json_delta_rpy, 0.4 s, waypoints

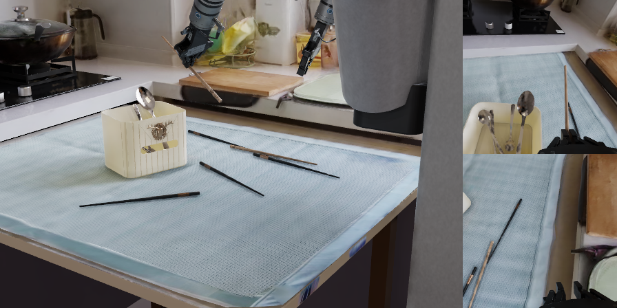R 339 -326 172, 37 8 -93, 21 -98 -1, 19. L 456 10 236, 56 -35 -75, -34 -92 17, 5. Camera -435 1183 511, 52 -79 -32, -84 -55 -1

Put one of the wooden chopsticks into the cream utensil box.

{"right": {"position": {"x": 0.0, "y": 0.2, "z": 0.1}, "rotation": {"roll": 0.1, "pitch": -0.1, "yaw": 0.0}}, "left": {"position": {"x": 68.7, "y": 12.3, "z": 16.6}, "rotation": {"roll": -5.9, "pitch": -11.8, "yaw": -2.5}, "grip": 0.00}}
